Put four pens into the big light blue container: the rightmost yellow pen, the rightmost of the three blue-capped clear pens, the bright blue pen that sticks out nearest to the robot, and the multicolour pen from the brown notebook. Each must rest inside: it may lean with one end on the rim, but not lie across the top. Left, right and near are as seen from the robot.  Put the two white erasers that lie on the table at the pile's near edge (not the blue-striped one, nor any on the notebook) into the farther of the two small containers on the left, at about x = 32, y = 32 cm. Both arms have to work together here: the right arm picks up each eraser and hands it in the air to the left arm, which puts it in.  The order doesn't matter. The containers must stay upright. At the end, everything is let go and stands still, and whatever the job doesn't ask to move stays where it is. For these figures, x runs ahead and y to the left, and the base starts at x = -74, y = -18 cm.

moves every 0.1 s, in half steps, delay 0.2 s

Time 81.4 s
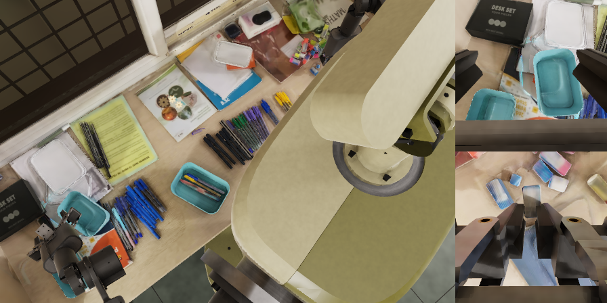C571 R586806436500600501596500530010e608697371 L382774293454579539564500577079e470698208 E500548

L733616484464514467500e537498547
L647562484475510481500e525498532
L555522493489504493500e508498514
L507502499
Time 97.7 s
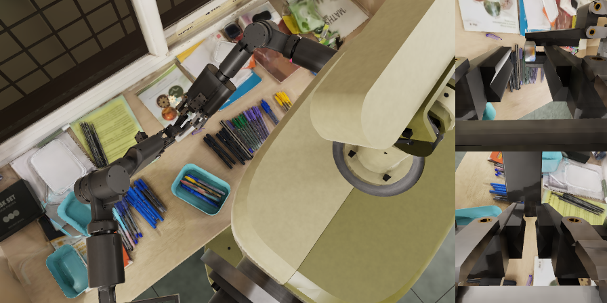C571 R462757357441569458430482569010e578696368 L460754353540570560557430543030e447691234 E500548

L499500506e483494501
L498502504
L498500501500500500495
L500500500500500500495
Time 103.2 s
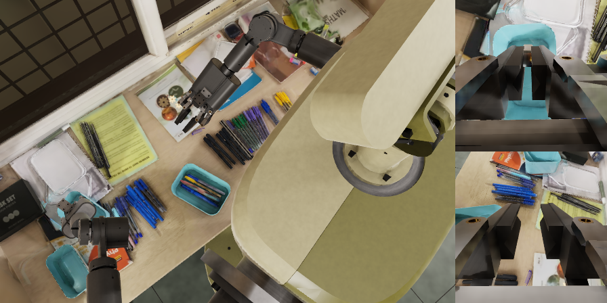C571 R465753359441569458430482569019e581696369 L383787308459586530558500581006e446694220 E500548

hold
L499504498500498500500
L499506498
L499514498500498500500
L499520498500496500500
L499522498500496500500
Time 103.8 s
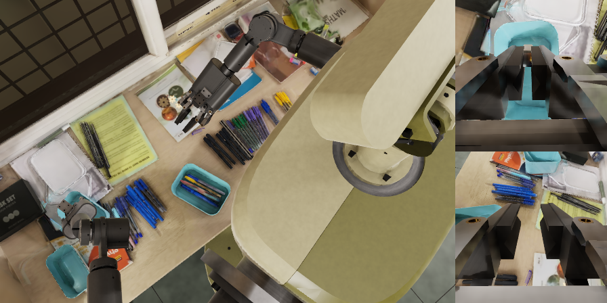C571 R465753359441569458430482569019e581696369 L383789307459586529558500582006e447694220 E500548

L499524498500496500500
L500524500
L501522502
L498522501
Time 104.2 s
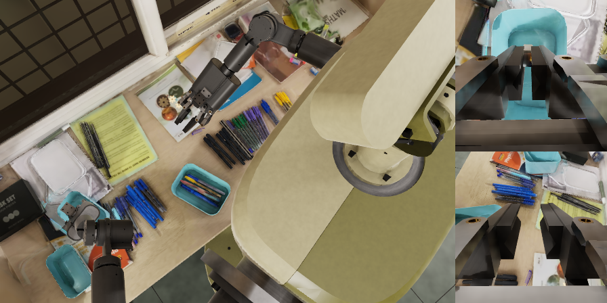C571 R465753359441569458430482569019e581696369 L383795306458587527555500584006e448694223 E500548

L498524501
L500524503
L500522503
L498522501
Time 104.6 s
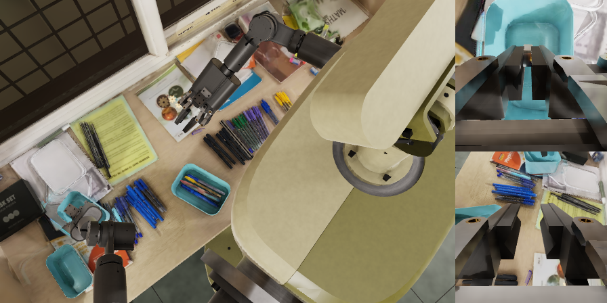C571 R465753359441569458430482569019e581696369 L383800306458587527555500584006e448693225 E500548

L500522500
L501522502
L500522503
L500516503
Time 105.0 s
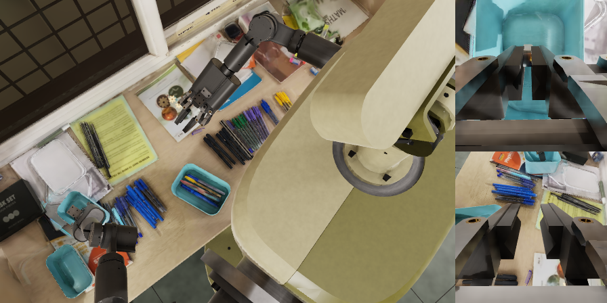C571 R465753359441569458430482569019e581696369 L383805306458587527555500584006e447692229 E500548

L500506503
L498504501500500500519
L498500501500500500519
L501498502500500500515
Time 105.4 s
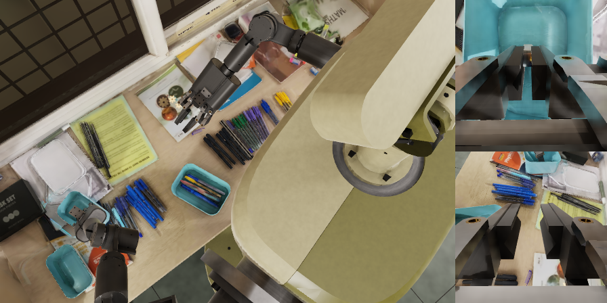C571 R465753359441569458430482569019e581696369 L383808306458587527555500584008e447691231 E500548

L500500500
hold
hold
hold
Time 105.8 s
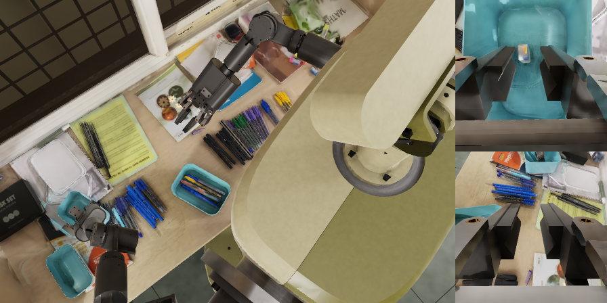C571 R465753359441569458430482569019e581696369 L383808306458587527555500584023e447691232 E500548

L500498500
L500494500
L502488499
L500480500
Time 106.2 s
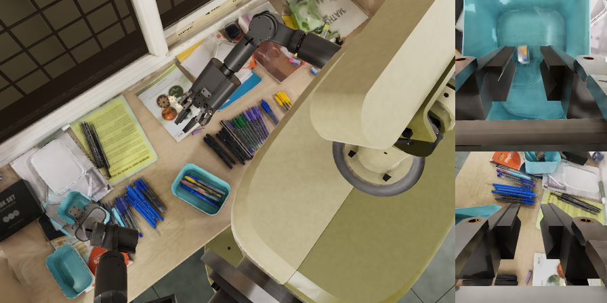C571 R465753359441569458430482569019e581696369 L383807307458586528555500584023e447691231 E500548

L500480497
L500480497
L502478499
L502478499
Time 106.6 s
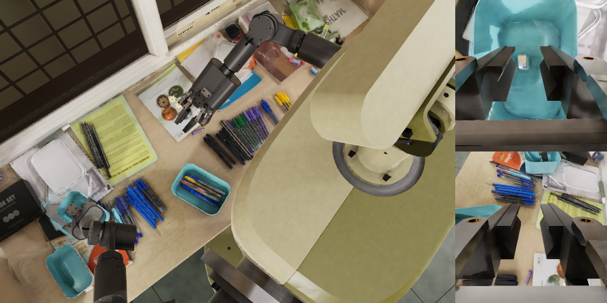C571 R465753359441569458430482569019e581696369 L382802307457586528555500584024e447692229 E500548

L502478499
L500478497e491500482
L499476498e489500483
L499478498
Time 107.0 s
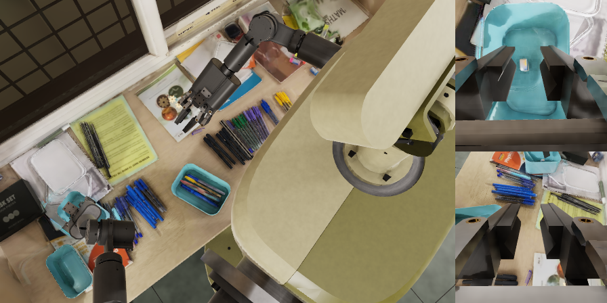C571 R465753359441569458430482569019e581696369 L382797307457586528555500584024e447693225 E500548

L502478499
L502480499
L500486500
L500492500
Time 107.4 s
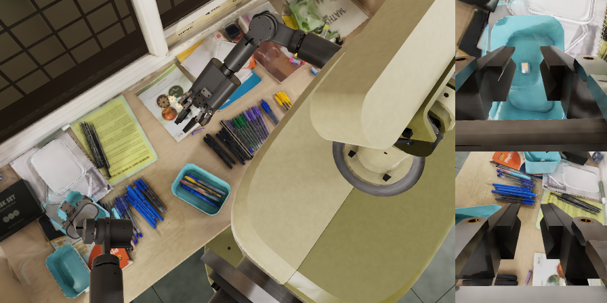C571 R465753359441569458430482569019e581696369 L382792307457586528555500584024e446693223 E500548

L502496499
hold
hold
hold
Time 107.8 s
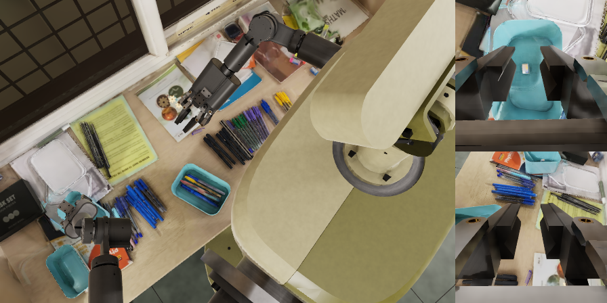C571 R465753359441569458430482569019e581696369 L382791307457586528555500584024e446693222 E500548

hold
R520526522499506493500e510502503
R581590579498524474500e540504512
R668662645494546454500e578506523
R761704698497564437500e610502531
R676622625500540460500e571498521
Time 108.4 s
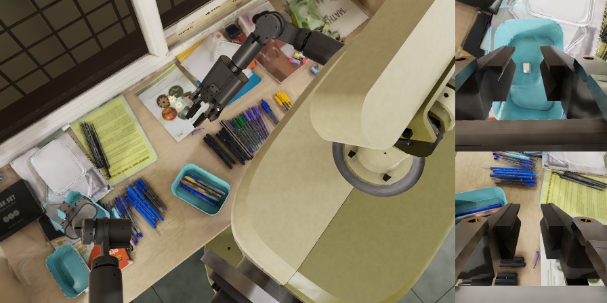C571 R476766370446576464437492577019e586697371 L382791306457586528554500584024e446693221 E500548

R710602629501542459500e575492523
R832622696505570441500e612480537
R730574628507542459500e577484524
R724538618510540464500e572478525
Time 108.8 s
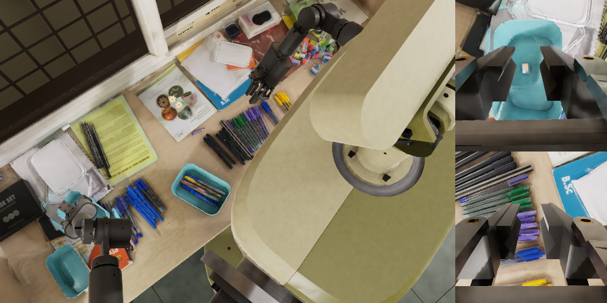C571 R527797405467592481475511596019e604696377 L382791307457586528554500584024e446693221 E500548

R790524652515556458500e589466532
R687508595509530473500e554478521
R632492570508522481500e537480519
R618488560509522483500e535482516
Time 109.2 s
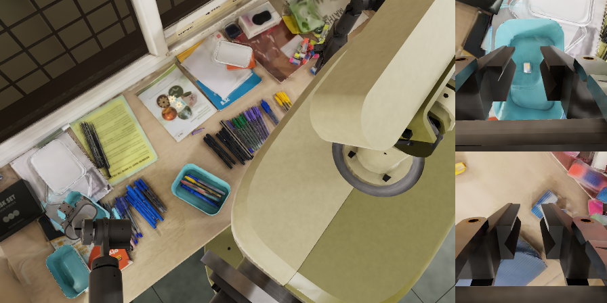C571 R581806434491600496513505599019e622691383 L382791307457586528555500584024e447693221 E500548

R568492536505510491500e521490507
R511498504
hold
hold
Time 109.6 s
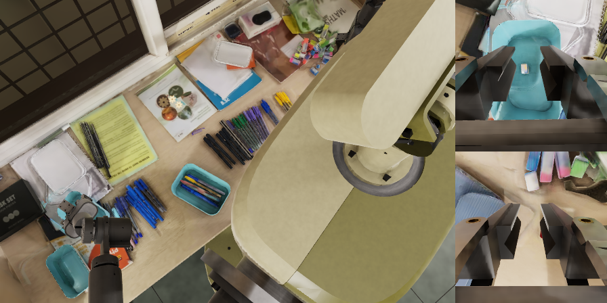C571 R599805443500600501524500597019e628688385 L382791308457586528555500584024e446693222 E500548

hold
R498504501
R497506502
R494510502
R494512502
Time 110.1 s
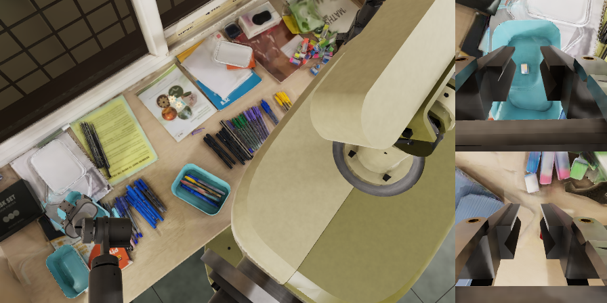C571 R599805443499600501524500597019e627689385 L382791308457586528555500584024e446693222 E500548

R494512502
R494510502
R494510502
R494510502
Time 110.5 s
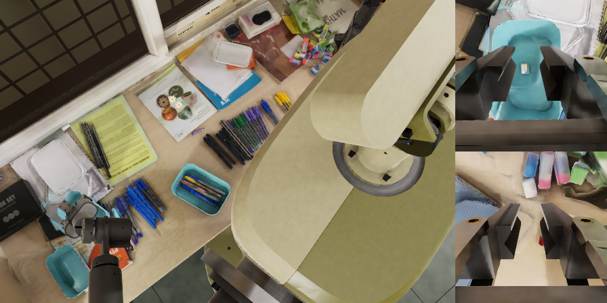C571 R598808444499600501524500597019e625689386 L382791308457586528555500584024e446693222 E500548

R495510504
R497506502
R496504501
R497506500
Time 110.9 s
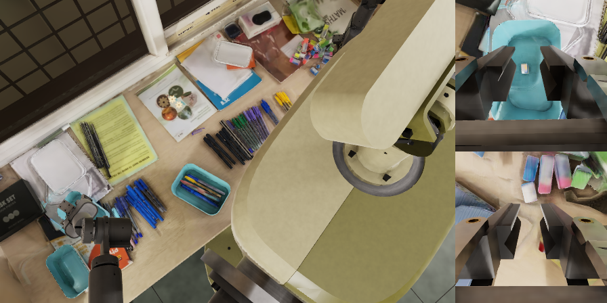C571 R597810444499600501524500597019e623690387 L382791308457586528555500584024e446693222 E500548

R498508501
R497508502
R496508501
R497504500
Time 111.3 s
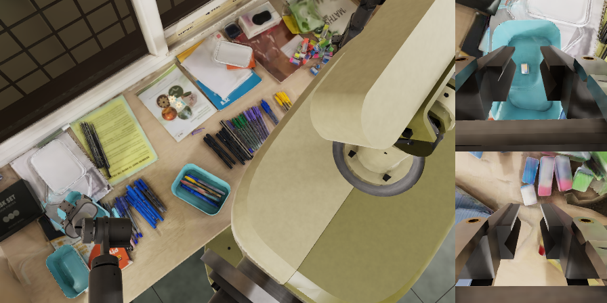C571 R596811444499600501524500597019e622690387 L382791308457586528555500584024e446693222 E500548

R498504501
R500506500
R500508500
R500508500
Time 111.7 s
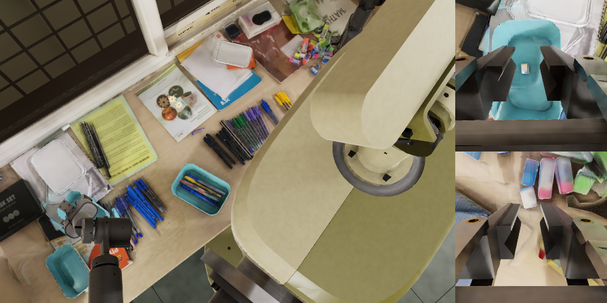C571 R596812444499600501524500597019e621690388 L382791308457586528555500584024e446693222 E500548

R498506501
R498506501
hold
hold
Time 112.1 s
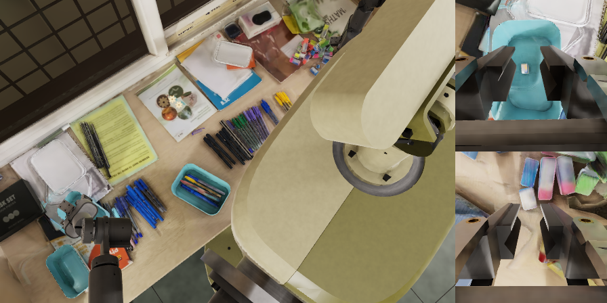C571 R596814445499600501524500597019e620691388 L382791308457586528555500584024e446693222 E500548

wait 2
R500502500
R502504499
R502508499
R500510497
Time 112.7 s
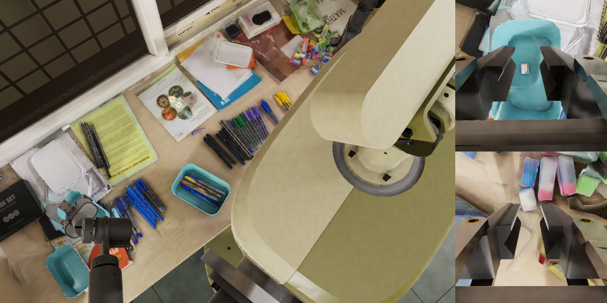C571 R596814445499600501524500597019e619691388 L382791308457586528555500584024e446693222 E500548

R497510500
R497512500
R497508500
R497504500
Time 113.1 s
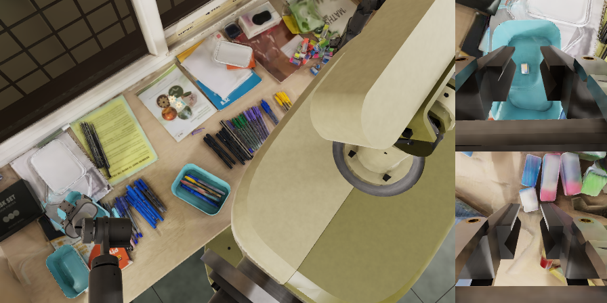C571 R596816444499600501524500597019e618691389 L382791308457586528555500584024e446693222 E500548

R498502501500500500495
R500500500500500500495
R500500500500500500495
R500500500500500500493
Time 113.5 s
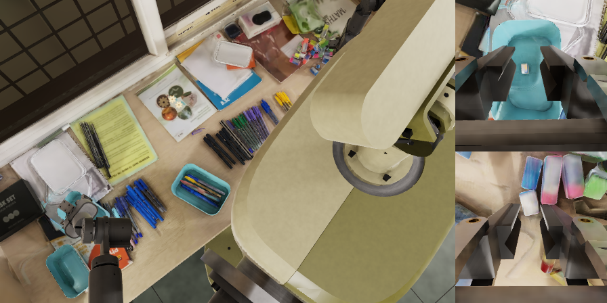C571 R595817444499600501524500597017e617691389 L382791307457586528555500584024e446693222 E500548

R500500500500500500495
R500500500500500500495
R500500500500500500495
R500500500500500500495
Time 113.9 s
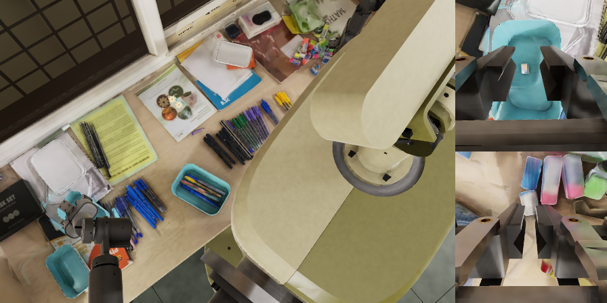C571 R595817444499600501524500597009e617691389 L382791307457586528555500584024e446693222 E500548

R501500502500500500495
R500498500500500500505
R500494500
R502486499
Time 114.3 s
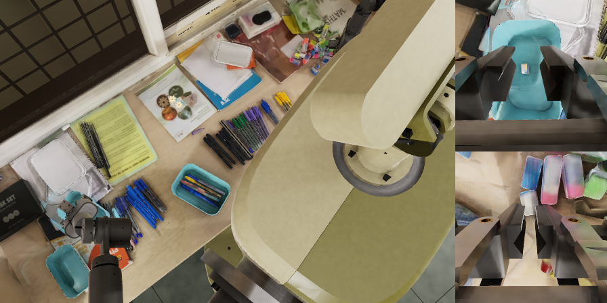C571 R595817444499600501524500597009e617691389 L382791307457586528555500584024e446693222 E500548

R500480500
R502478499
R503476500
R502478499
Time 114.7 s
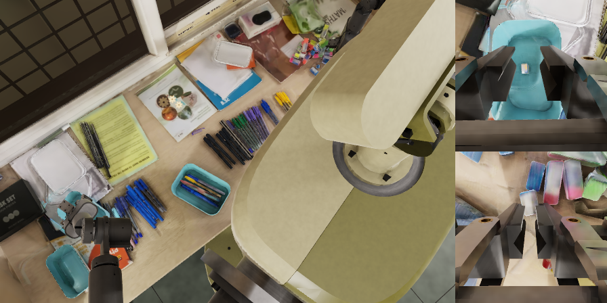C571 R595814444499600500524500597009e620691388 L382791307457586528555500584024e446693222 E500548

R500476500
R502476499
R503476500
R500478500
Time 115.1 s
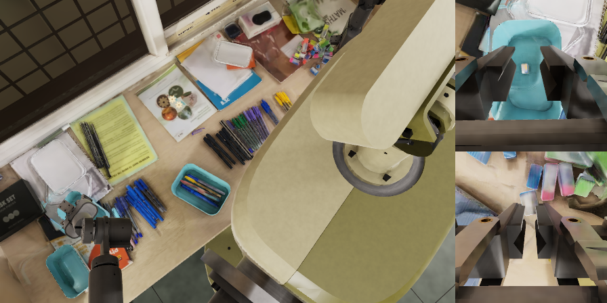C571 R595809444499600500524500597009e623690387 L382791307457586528555500584024e446693222 E500548

R500478500
R500484500
R502492499
R500496500
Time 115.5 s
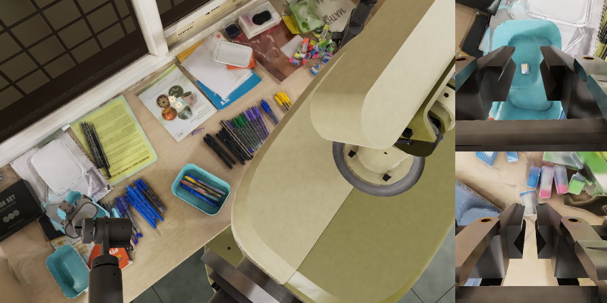C571 R595805444499600500524500597009e625689386 L382791307457586528555500584024e446693222 E500548

hold
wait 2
L508500504500500497500e501500502
L531498517501500489500e507500509
L561494533504500479500e514502517
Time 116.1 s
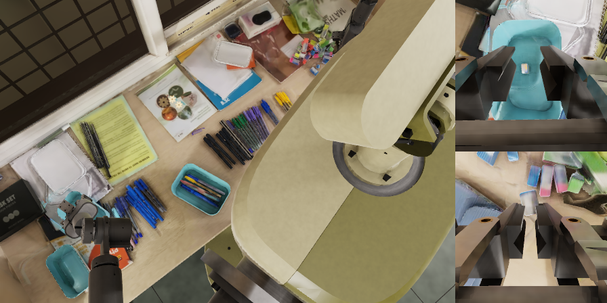C571 R595804444499600500524500597009e626689386 L382791307458586528555500584024e447693222 E500548

L595488553508502468500e521502524
L625476570511508459500e526502530
L652458587514514453500e530500535
L665436598520520454500e531500537
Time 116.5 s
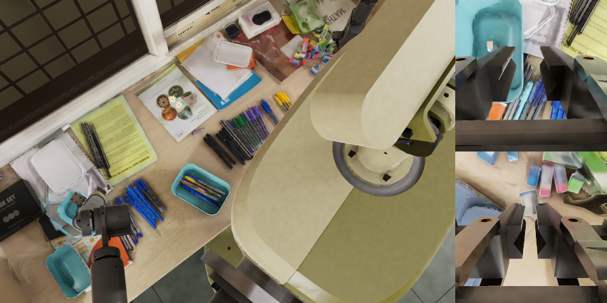C571 R595804444499600500524500597009e626689386 L398789315475591532556487582024e450694226 E500548

L673408606527524454500e533498535
L666392599530528457500e531498534
L651378590533530461500e529496534
L625380573532526470500e525496526
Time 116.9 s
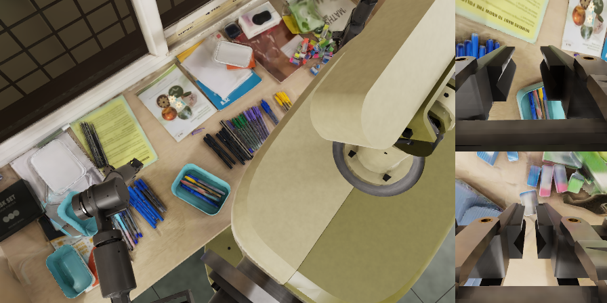C571 R595804444499600500524500597009e626689386 L438771338518585549559451564024e457694234 E500548

L592400553527520479500e519496521
L551442526516512488500e510496513
L519476511506504495500e503498508
L504496502
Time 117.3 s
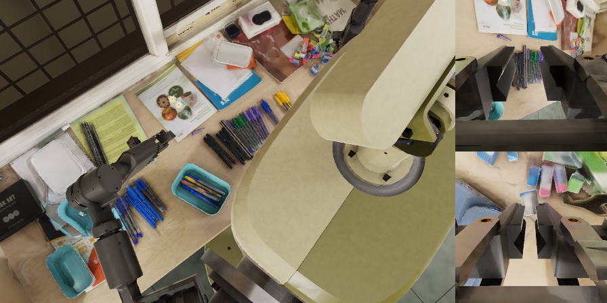C571 R595804444499600500524500597009e626689386 L457751350538571560558432544024e461693238 E500548

hold
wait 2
R471506479498494504500e491506492
R389516429491478515500e466520476
R285518363483456531500e430534458
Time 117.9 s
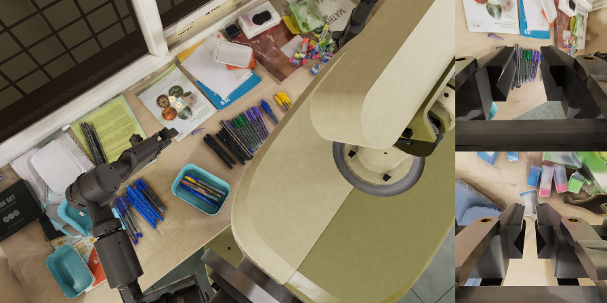C571 R595804443499600500523500597009e624690385 L458750350539569560558430543024e461693238 E500548

R191494312481440548500e396540441
R296486378487464533500e431524463
R270448365492458539500e416518461
R170390297494430560500e376518441
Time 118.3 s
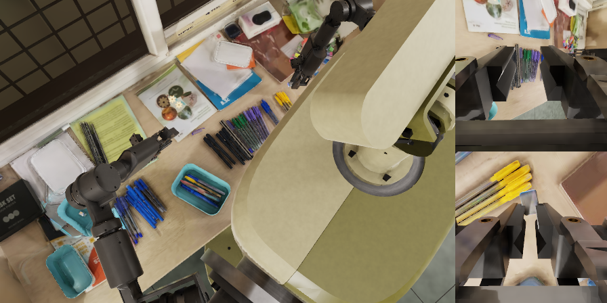C571 R549805415478597486490512599009e610695377 L458750350539569560558430543024e461693238 E500548

R268410356493454543500e409510461
R296384372500460543500e417498466
R252330325507442558500e395492452
R334376383502464539500e427492468
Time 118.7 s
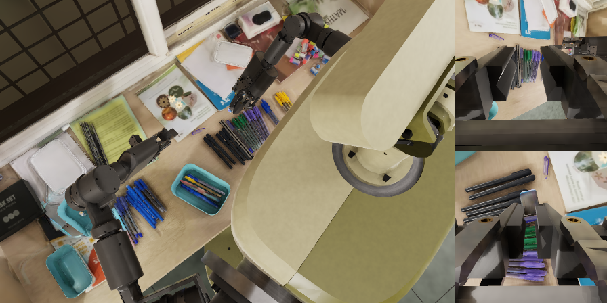C571 R498787384456585471451505587009e591698369 L458750350539569560557430543024e462693238 E500548

R395402417502476529500e450490478
R413412426505478526500e459490479
R454450463501490514500e477494490
R492490496
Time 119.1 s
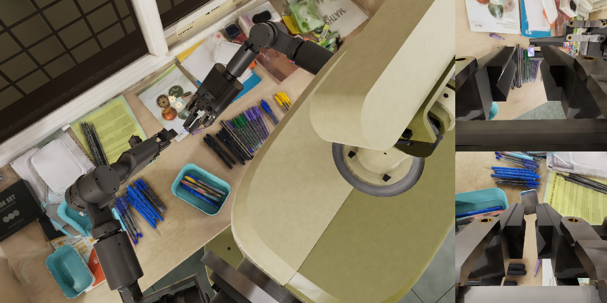C571 R465761359443571459431485571009e578696363 L458750349539569560557430543024e462693238 E500548

hold
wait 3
L500502503500500500508
L501504504499500498508
L502504503500500500506e469500486
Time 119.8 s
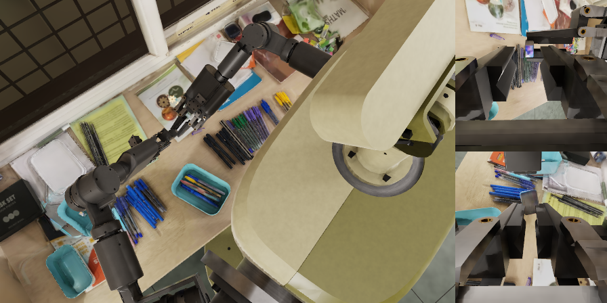C571 R461757356441569458429482568009e575695361 L458750349539570560557430543024e461693237 E500548

L504504505e461500479
L504506505
L501506504
L502504503
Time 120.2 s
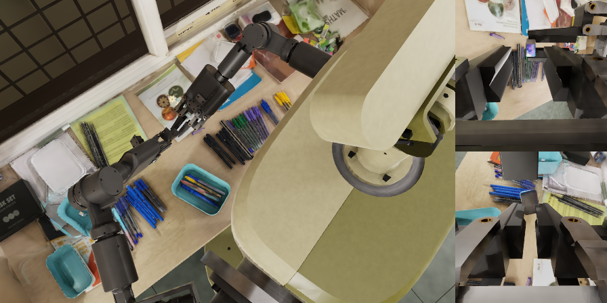C571 R461757356441569458429482568009e575695361 L458752350539570560557431543030e457693235 E500548

L502504503e471496492
L504504505e464496490
L504504505
L502506503
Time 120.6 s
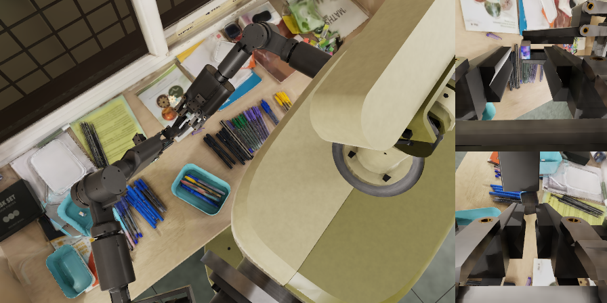C571 R461757356441569458429481568009e575695361 L459752351539569560557430543030e455693235 E500548

L502506503
L502504503e478494497
L502502503e474494495
L498504501
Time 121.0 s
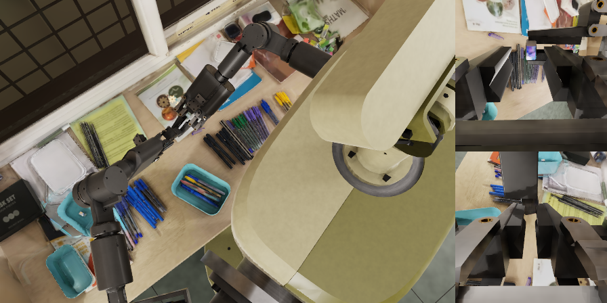C571 R461757356441569458429482568009e575695361 L460753352539569560557430543030e453692234 E500548

hold
hold
hold
hold
